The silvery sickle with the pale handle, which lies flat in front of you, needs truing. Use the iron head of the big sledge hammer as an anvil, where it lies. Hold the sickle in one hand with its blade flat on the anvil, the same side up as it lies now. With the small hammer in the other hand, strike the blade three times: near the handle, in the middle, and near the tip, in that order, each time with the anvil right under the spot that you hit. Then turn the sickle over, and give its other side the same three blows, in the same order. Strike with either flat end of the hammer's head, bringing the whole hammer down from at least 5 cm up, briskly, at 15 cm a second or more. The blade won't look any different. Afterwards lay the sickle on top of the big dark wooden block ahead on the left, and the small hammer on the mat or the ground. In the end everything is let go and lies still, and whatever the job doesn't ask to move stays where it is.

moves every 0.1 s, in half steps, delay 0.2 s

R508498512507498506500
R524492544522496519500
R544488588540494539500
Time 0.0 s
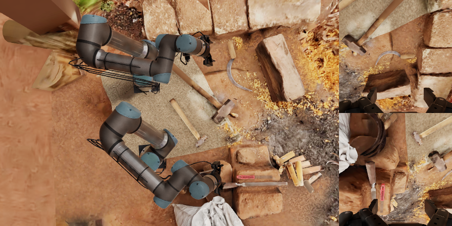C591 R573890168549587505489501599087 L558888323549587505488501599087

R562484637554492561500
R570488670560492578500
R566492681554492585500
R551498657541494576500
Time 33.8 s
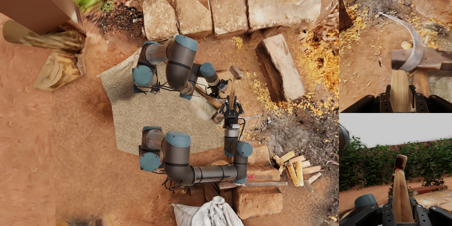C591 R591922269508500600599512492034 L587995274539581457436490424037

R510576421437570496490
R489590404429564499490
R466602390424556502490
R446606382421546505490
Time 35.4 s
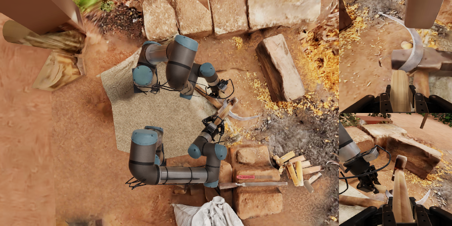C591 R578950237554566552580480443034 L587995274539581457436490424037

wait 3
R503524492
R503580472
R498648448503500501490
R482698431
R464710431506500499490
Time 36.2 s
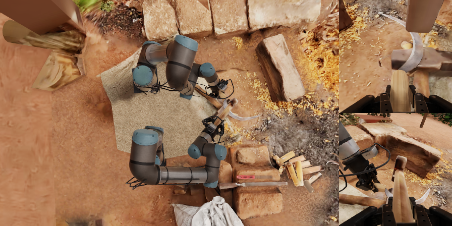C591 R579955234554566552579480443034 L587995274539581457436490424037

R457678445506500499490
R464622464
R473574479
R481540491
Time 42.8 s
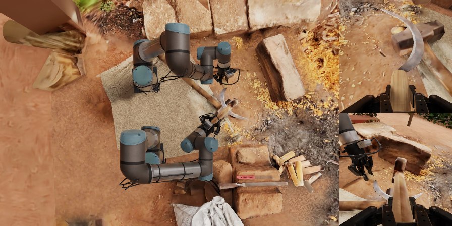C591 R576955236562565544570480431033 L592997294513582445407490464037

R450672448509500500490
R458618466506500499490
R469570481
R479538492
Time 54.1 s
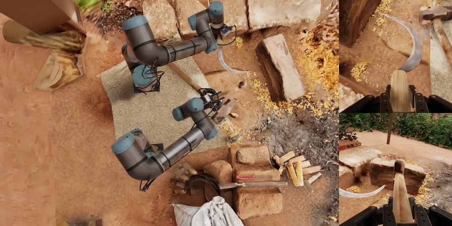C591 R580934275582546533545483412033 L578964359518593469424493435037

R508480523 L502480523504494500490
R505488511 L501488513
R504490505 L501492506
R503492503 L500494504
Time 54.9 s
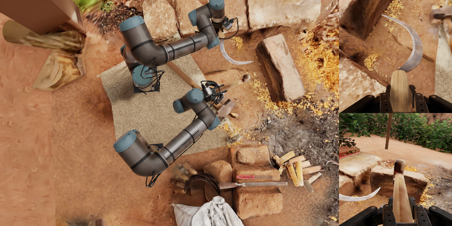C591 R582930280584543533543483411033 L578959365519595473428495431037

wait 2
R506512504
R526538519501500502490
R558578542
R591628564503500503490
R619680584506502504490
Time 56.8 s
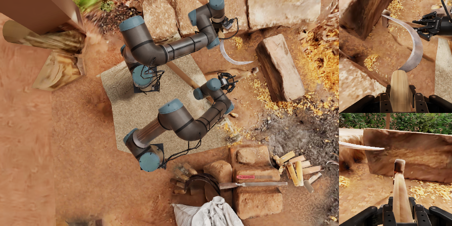C591 R614999301582546534542490410033 L578959365519594473428495431037

R503518503
R500512500
R500508500
R500506500
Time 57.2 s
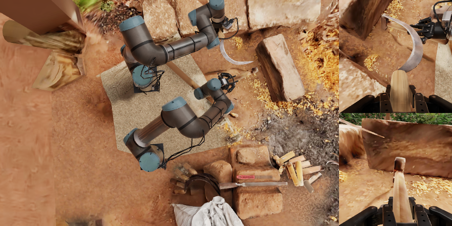C591 R614999301583545534542490410033 L578959365519594473428495431037

R500504500
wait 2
R500498500500500500530 L500498500
R500494500500500500530 L502496499
R499476503503500501530 L504480500
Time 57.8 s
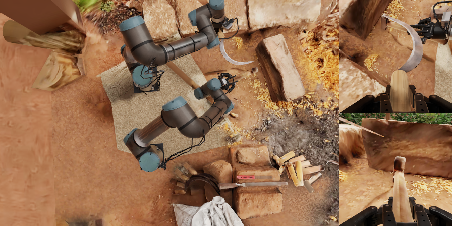C591 R614999302583545534542490410033 L578959365519594473428495431037

R499460507503498503530 L509466500
R497454508516492510522 L512460501
R496454511527488516507 L514460502
R494456511539482522500 L514462502
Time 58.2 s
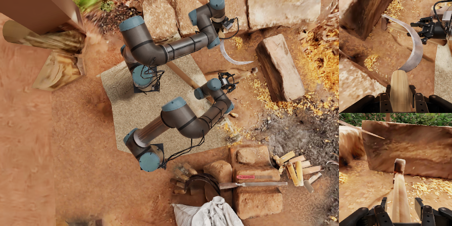C591 R615999302582545535543492410063 L579957365519594473428494431037

R492458512545480526500 L516464502
R492458512550478528500 L519464503
R491456513551476530500 L519464503
R491454515551476530500 L521462504
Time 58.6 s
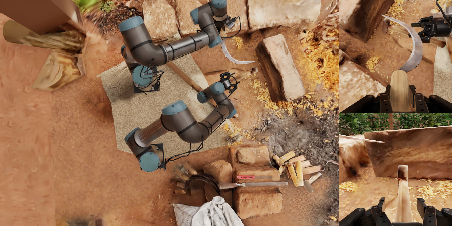C591 R614998304575545548549510414063 L580953365519594473428494431037

R490452516551476530500 L523462503
R490450516551476530500 L526462504
R488448517553476529500 L528462503
R489446518553476531500 L528462505
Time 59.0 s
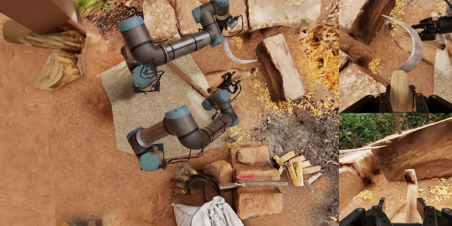C591 R614993306564541565555534424063 L583949365519594473428495431037

R489442518553476531500 L531460506500502500490
R488440521552476532500 L533460505504512498490
R488438521551476530500 L536458506507520497490
R488436523551476530500 L537456505509528496490
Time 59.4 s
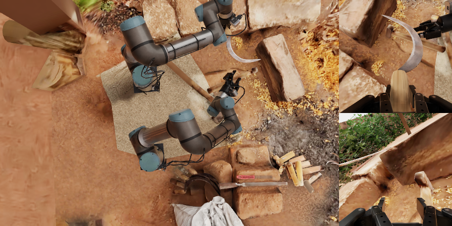C591 R613986308552532579556557440063 L586944366519594473428495431037

R488432523551476530500 L538456507511532495490
R487430525551476530500 L540454506512534492490
R487430525551476530500 L543454507512534492490
R486430526552476532500 L545452506512534492490
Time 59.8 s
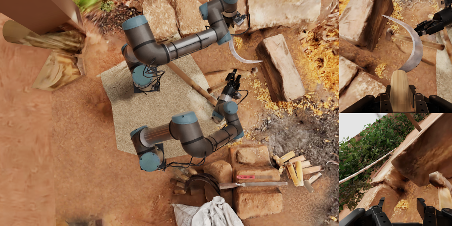C591 R611978311541519589553574459063 L591939367518595475420499440037

R486428526552476532500 L547450507513536494490
R484428527552474532500 L548450509513536494490
R485426529552474532500 L550448508513536494490
R485424529551474530500 L552448509513536494490
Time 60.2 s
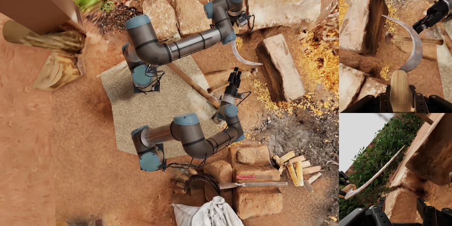C591 R610968314530503595546587482063 L596933367517596477412504452037

R484422532551474530500 L554446508513536494490
R482418532551476530500 L557444509512536492490
R481416535551474530500 L559444509512536492490
R481412535552474532500 L561442510512536492490
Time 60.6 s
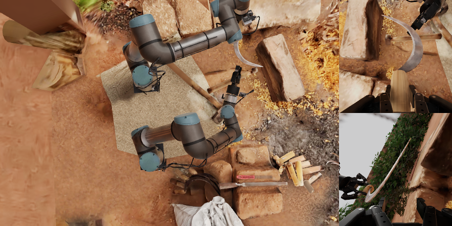C591 R609958318521485597536593507063 L603927368516597480406509466037

R481410535552474532500 L561440510513536494490
R482408537552474532500 L564440511513536494490
R480406538553476531500 L566438510513536494490
R485430529539480524500 L550454508509526496490
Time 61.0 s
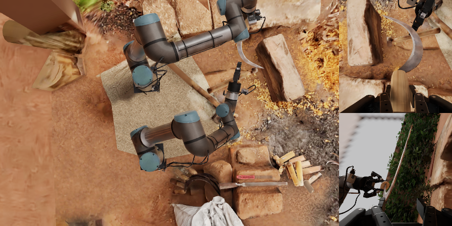C591 R607947322514466593523593530063 L610920370516597482403513481037

R489452520527486516500 L535468504505518498490
R492474512516492510500 L519482503504510498490
R496490506507496506500 L510492502
R497498503 L504496500
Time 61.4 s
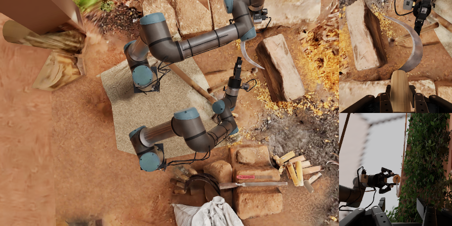C591 R605938325511453588512588546063 L616914371516597484401515492037

hold
hold
hold
hold
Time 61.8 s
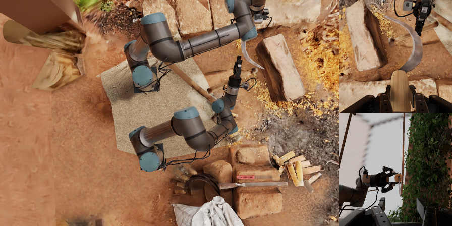C591 R605938325511452587510587547063 L616914371516597485401515493037

hold
hold
hold
hold
hold
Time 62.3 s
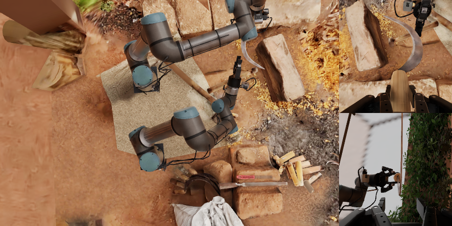C591 R605938326511452587510588547063 L616914371516597485401515493037

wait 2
R505486520
R514462566
R520436612498500501500
R519430623
R512444600
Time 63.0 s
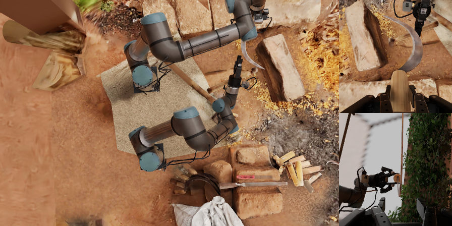C591 R606936329511452587510588547063 L616914371516597485401515493037

R506462567
R502480539
R500492520
R500498509
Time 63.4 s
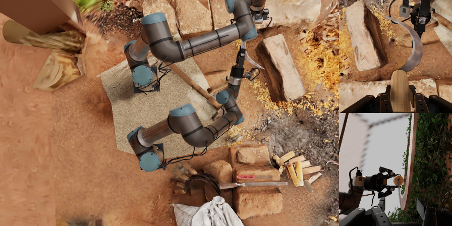C591 R608929341512453588510588546063 L616914371516597485401515493037

hold
R500504496
R499504494
R499504494
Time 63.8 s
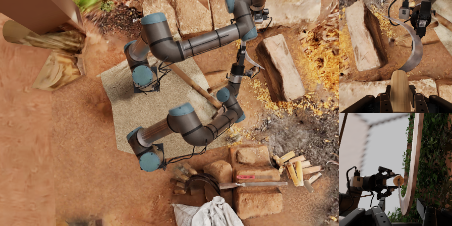C591 R608928343512453588510588546063 L616914371516597485401515493037

R499504494
R502504495
R501502497
hold
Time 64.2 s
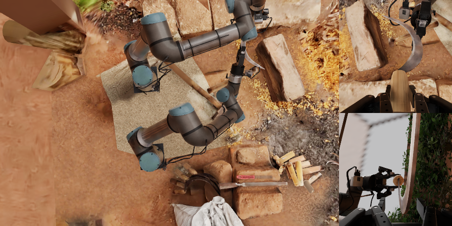C591 R608929342511453588510588546063 L616914370516597485401515493037

hold
hold
hold
R500498500498500501460
R500498500498500501460
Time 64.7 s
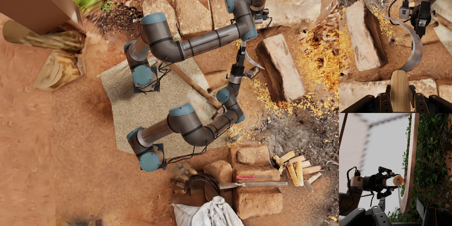C591 R608929342512453588510588546063 L616914370516597485401515493037

R500498500500500500460
R500494500
R500494500500500500460
R500494500500500500468
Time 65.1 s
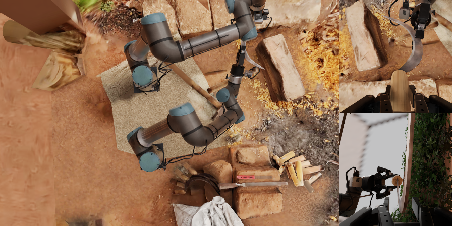C591 R608930342512454588509589545032 L616914370516597485401515493037

R500496500500500500477
R500498500500500500478
R500500500500500500492
R500500500500500500495
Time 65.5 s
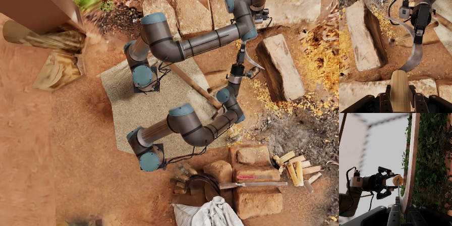C591 R608929342512454588509589545005 L616914370516597484401515493037

R500500500500500500495
R500500500500500500495
L499498503500500500526
L499494503500500500526
L496474511500500500526
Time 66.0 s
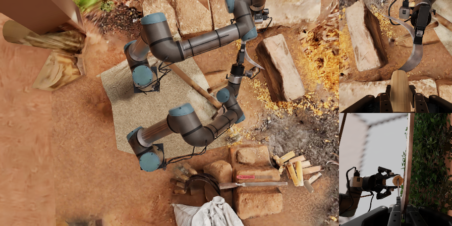C591 R608929342512454588509589545005 L616914370516597484401515493037

L492454517500500500526
L487424530500500500525
L483402536500500500510
L480386542
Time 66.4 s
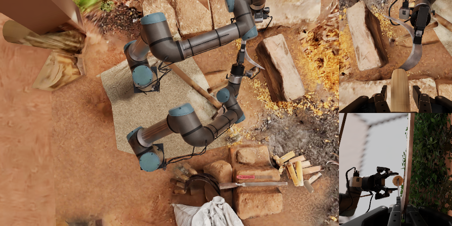C591 R608929342512454588510589545005 L616909372517597485401516493063

L477376546
L481404535
L487436524
L493466514
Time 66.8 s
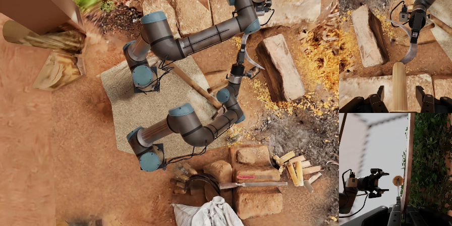C591 R608929342512454588510589545005 L613895377517597485402516493062

L497486508
L499496503
L502504499
L501508497
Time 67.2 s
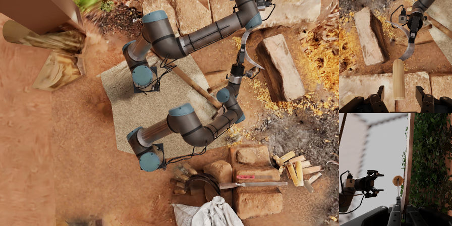C591 R608929342512454588509589545005 L612890379517597485401516493062

L503508497
L501508497
L501506497
hold
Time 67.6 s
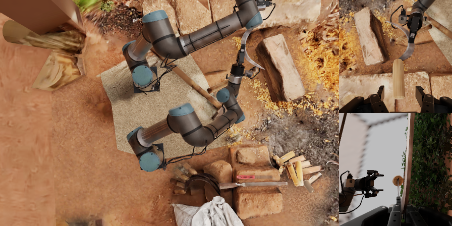C591 R608929342512454588509589545005 L612891379516597485401515493062

hold
L500496500
L500496500
hold
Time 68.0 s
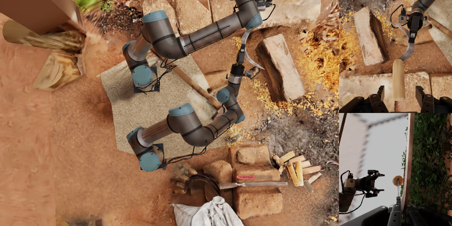C591 R608929342512454588509589545005 L612892379516597485401515493062

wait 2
R500498500495520460495
R500498500491542421495
R500498500485560384495
R500500500482574359495
R500500500479580347495
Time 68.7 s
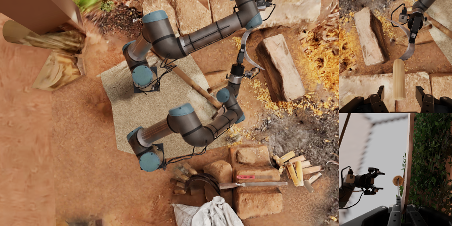C591 R608929342512454588531586541005 L612891379517597485401516493062

R500500500478584341495
R500500500479586336495
R500500500477588333495
R500500500477590328495
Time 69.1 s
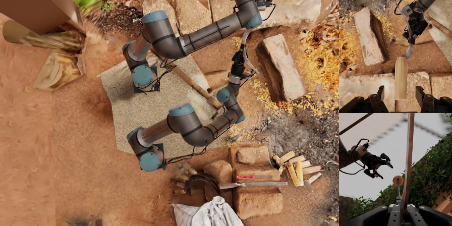C591 R608929342512454588584551516005 L612891379517597485401516493062

R502498499475592325495
R502498499476594322495
R502498499475594318495
R502496499475596314495
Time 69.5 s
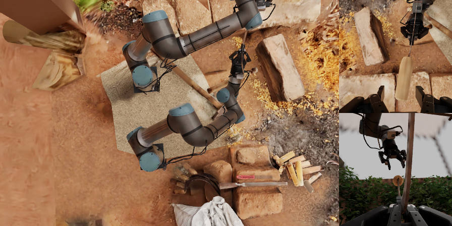C591 R608930342512454588598492483005 L612891379517597485401516493062

R500496500475598309495
R500494500473600306495
R500494500474602301495
R500494500479584338495
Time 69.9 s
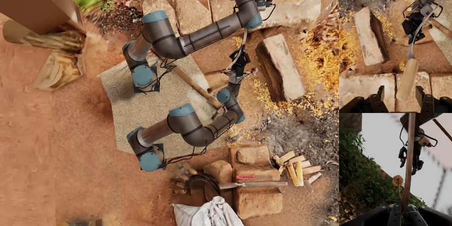C591 R608930342512454588565436458005 L612891379516597485401516493062

R500494500482566374495
R500494500488546411495
R500494500492530444495
R500496500498516470495
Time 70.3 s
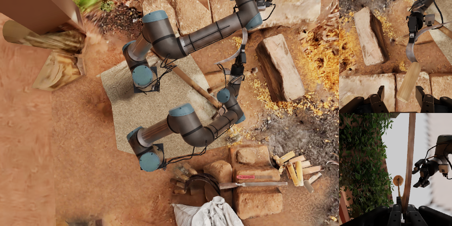C591 R608930342512454588505412454005 L612891379516597485401516493062

R500496500498508486495
R500496500499504494495
hold
hold
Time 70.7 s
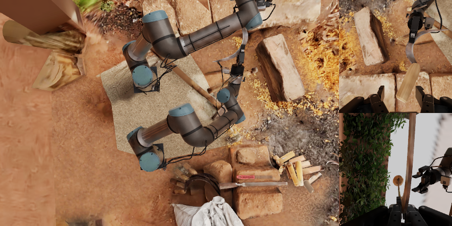C591 R608930342512454588491411455005 L612891379516597485401516493062

hold
hold
hold
hold
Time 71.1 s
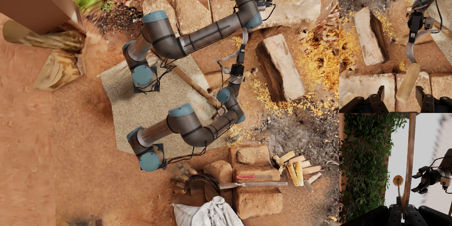C591 R608929342512454588490411455005 L612891379516597485401516493062

hold
L499508498499504503500
L494532492496516506500
L488566483493530514500
L481600472489546518500
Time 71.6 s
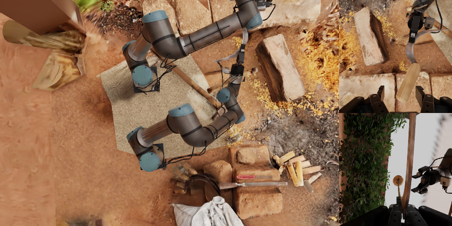C591 R608929342512454588491411455005 L612892379516597484401515494062

L472630462484560523500
L466644454478568525500
L462644451476570524500
L462630456477562521500
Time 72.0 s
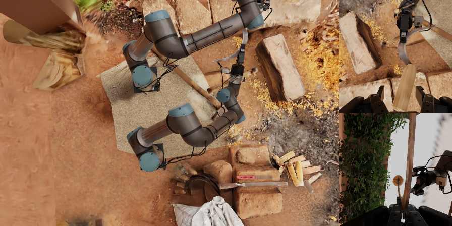C591 R608929342512454588491411455005 L610904375504597478401508513062

L468602464479550516500
L478568475485532511500
L486540484490520507500
L493522490495510504500
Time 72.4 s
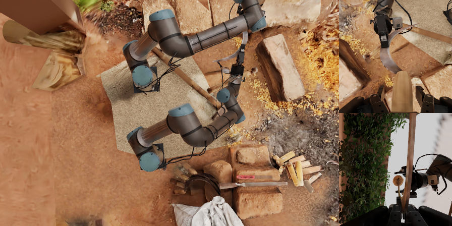C591 R608929342512454588491411455005 L606918371490595470407502537062

L497512493
L498506495
L498504496
hold
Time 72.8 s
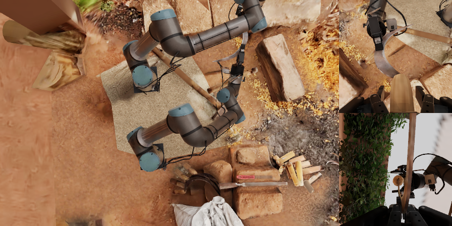C591 R608929342512454588490411455005 L605921370487594468408501540062

hold
hold
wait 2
L501500502500500500460
L501498502500500500460
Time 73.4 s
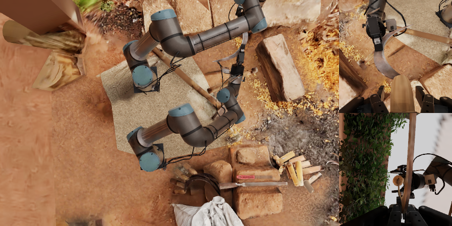C591 R608929342512454588490411455005 L605921369487594468409501541062

L501498502500500500460
hold
L503496501499500498460
L502498499499500498461
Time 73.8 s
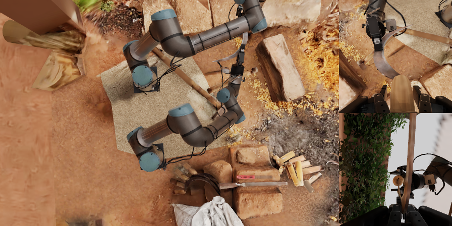C591 R608929342512454588490411455005 L605921369486594468409501541038

L502498499499500498462
L502498499499500498462
hold
hold
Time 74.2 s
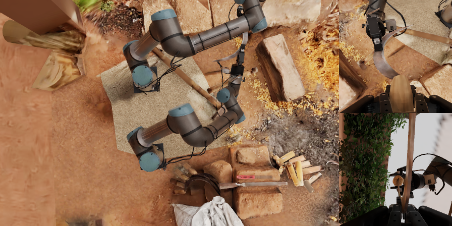C591 R608929342512454588490411455005 L605921369487594468409501541038

hold
R500500500500498500540
R500500500500498500540
R500500500500498500540
R500500500500500500540
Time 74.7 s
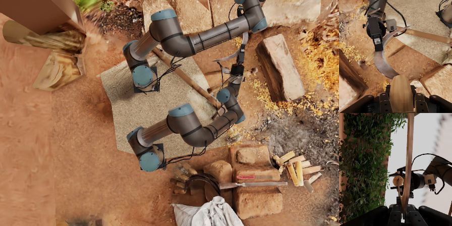C591 R608929342512454588491411455005 L605921369487594468409501541038

R500500500500500500540
R500500500500500500540
R500500500500500500529
R500500500500500500528
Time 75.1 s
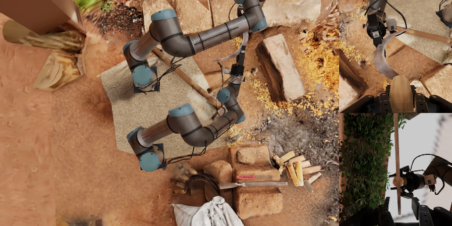C591 R608929342512454588491411455044 L605921369487594468409502541038

R500500500500500500515
hold
hold
hold
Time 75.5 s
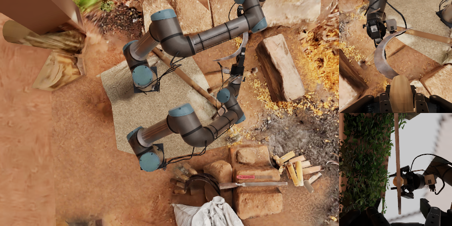C591 R608929342512454588491411455073 L605921369487594468409502541038

R503502501502500504500
R510506502502502514500
R521514504502504530500
R536526506503506551500
R546542505504508571500
R559562504506512590500
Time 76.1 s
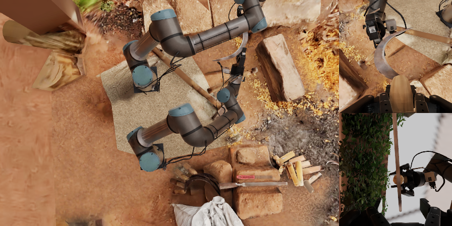C591 R610930342516455588497411455073 L605921369487594468409502541038

R565584499506516605500
R568608489507524618500
R564632477509530626500
R555654462507538631500
